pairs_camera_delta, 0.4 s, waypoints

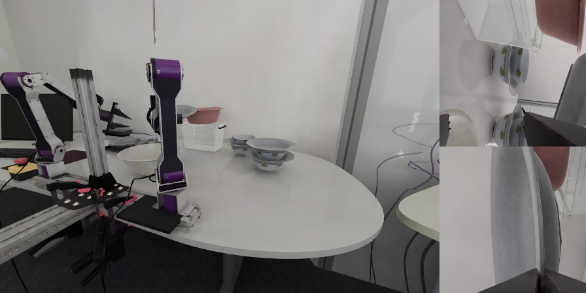R -238 -140 869, -3 -22 97, 1 97 22, 3. L -497 -131 972, 89 26 37, 33 -93 -14, 39. Camera 348, 0 -96 -27

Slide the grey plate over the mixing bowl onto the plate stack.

R: position x=-44 y=+38 z=+37 rotation rx=-7.9 ry=-5.3 rz=-2.2 grip=-3 | L: position x=+0 y=+0 z=+0 grip=+1
